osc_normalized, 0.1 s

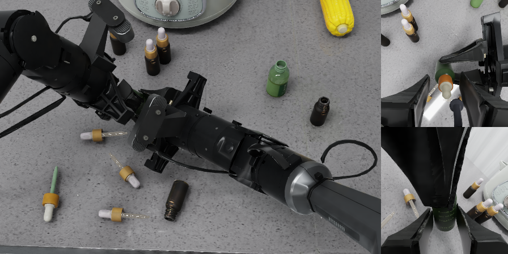R 415 81 70, 59 72 -37, 79 -43 44, 31. L 403 106 117, 31 -37 -88, -74 -67 2, 40. Camera 11 -15 690, 51 4 -86, 3 -100 -2

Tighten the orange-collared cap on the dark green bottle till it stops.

[0.000, 0.000, 0.000, 0.000, 0.000, 0.000, 0.58, -0.003, -0.001, -0.002, -0.091, 0.119, 0.261, 0.18]
